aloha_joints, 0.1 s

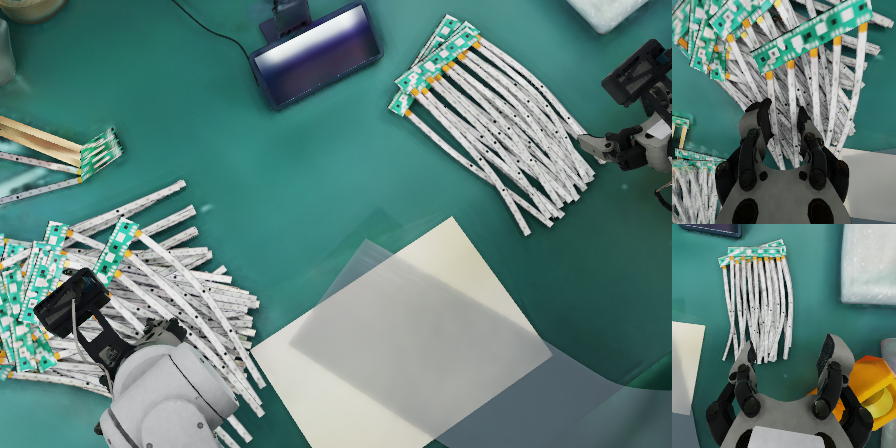R joints -95 17 51 -113 7 10 -12, 374 -448 94, 71 8 -69, 12 -99 1, 89. L joints 71 -97 -75 -97 101 20 -80, 472 151 65, 48 8 -87, 14 -99 -2, 33. Camera 254 28 1018, 20 -14 -97, -57 -82 0
[1.247, -1.699, -1.313, -1.701, 1.759, 0.355, -1.396, 0.28, -1.659, 0.295, 0.885, -1.975, 0.126, 0.171, -0.211, 0.74]

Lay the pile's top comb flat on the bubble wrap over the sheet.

[1.283, -1.676, -1.262, -1.748, 1.702, 0.245, -1.398, 0.00, -1.659, 0.295, 0.885, -1.975, 0.126, 0.171, -0.211, 0.75]
